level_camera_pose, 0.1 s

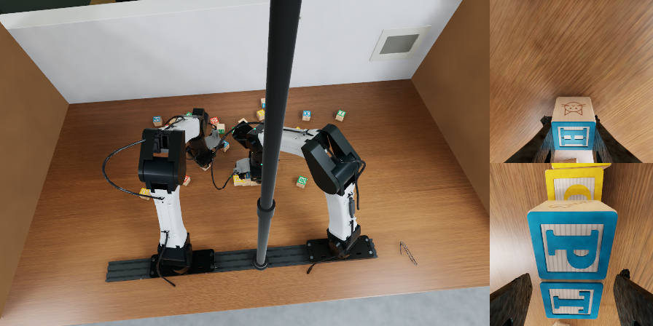R 33 864 457, 0 100 0, -6 0 100, 56. L -178 895 525, 1 100 0, 72 0 -69, 29. Camera 920, -2 86 51, 100 2 0
R508716364500600500494500600056 L456724381501600500572500431029

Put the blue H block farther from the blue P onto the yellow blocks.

R507705366496600505495495600056 L456720382501600503572501431012
